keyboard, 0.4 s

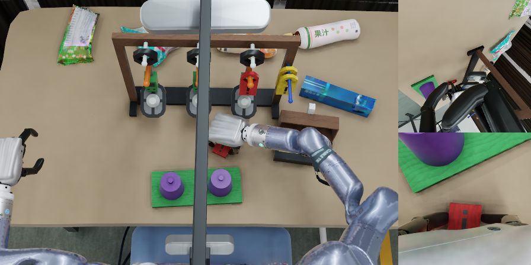R 61 1266 468, -10 97 -22, -93 -1 37, 41, tips -12 89 134, -25 118 152, -27 73 96, -43 81 86, -57 79 69. L -383 1102 407, 64 59 49, -15 -54 83, 53, tips 24 80 132, 44 122 147, 37 72 86, 53 78 76, 67 77 62. Camera 1278, 0 93 38, 100 0 0

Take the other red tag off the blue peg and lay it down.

R> a1 r1 z16 thumb -1 -2 2 index 0 5 1 L> z4
